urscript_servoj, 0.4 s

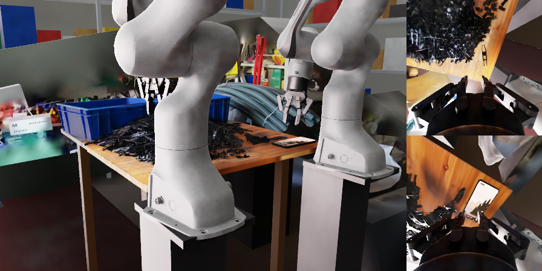R joints 6 -18 -36 -171 -1 149 -7, 270 -369 88, -3 21 -98, -90 -42 -6, 33. L joints -6 -37 -15 -171 -9 133 19, 278 188 178, -2 4 -100, -97 -24 1, 36. Camera -635 662 337, 80 -56 -23, -57 -82 0
servoj([0.1109, -0.3186, -0.6306, -2.9900, -0.0232, 2.6033, -0.1250]) # right
rq_move(157) # right
servoj([-0.1087, -0.6455, -0.2576, -2.9787, -0.1643, 2.3126, 0.3403]) # left
rq_move(147) # left

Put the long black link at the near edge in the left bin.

servoj([0.1494, -0.4561, -0.5429, -2.9450, -0.1996, 2.4398, -0.3450]) # right
rq_move(166) # right
servoj([-0.1576, -0.3392, -0.4754, -3.0016, -0.2480, 2.6290, 0.0127]) # left
